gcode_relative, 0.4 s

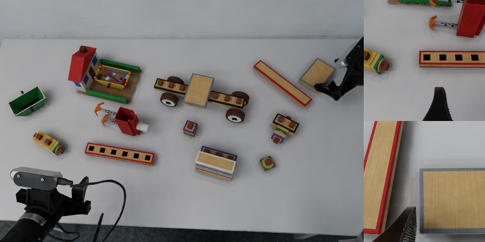R 510 -371 40, 46 53 -71, 76 -65 1, 99. L 171 274 172, 75 -11 -65, -17 -99 -2, 56. Camera 1 -6 849, 41 6 -91, 1 -100 -6

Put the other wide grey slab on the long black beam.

T1 G91 G1 X0.8 Y1.5 Z-2.3 A0.0 B0.0 C0.0 S99.8
T2 G91 G1 X0.0 Y0.0 Z0.0 A0.0 B0.0 C0.0 S56.7
